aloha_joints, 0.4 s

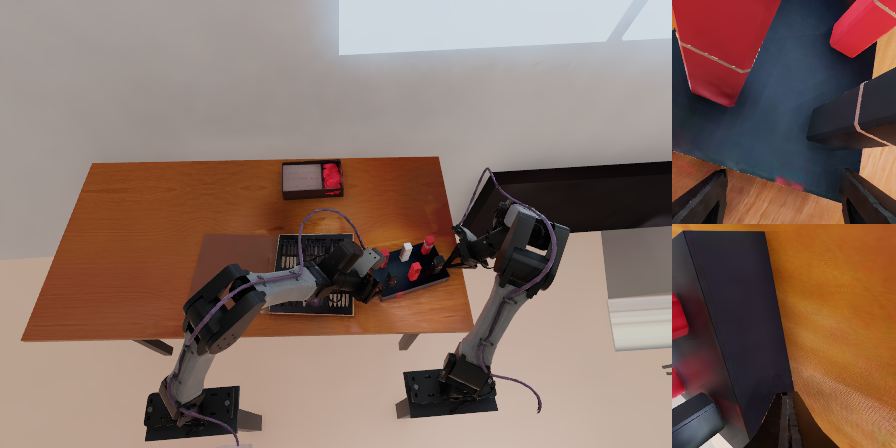R joints -29 129 84 -72 -34 -39, 311 -377 24, -5 68 -74, 1 -74 -68, 0. L joints -55 125 76 2 19 -11, 266 -157 41, 11 -71 -70, -80 -48 37, 57. Camera -92 -30 986, 50 -3 -86, -8 -100 -1
[-0.951, 2.181, 1.321, 0.030, 0.329, -0.197, 0.64, -0.515, 2.251, 1.459, -1.249, -0.595, -0.687, 0.00]

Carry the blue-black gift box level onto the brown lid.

[-0.949, 2.176, 1.318, 0.032, 0.344, -0.196, 0.63, -0.516, 2.233, 1.457, -1.250, -0.597, -0.680, 0.00]
